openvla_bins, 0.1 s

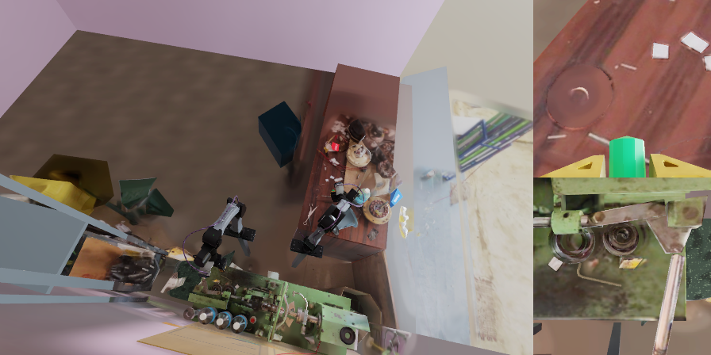R -287 470 1331, -10 79 60, -97 -20 10, 93. L 469 100 1767, -21 -37 91, 96 -24 12, 14. Camera 1713, 0 -44 -90

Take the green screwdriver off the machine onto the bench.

128 128 128 128 128 128 255 126 128 129 128 127 127 0
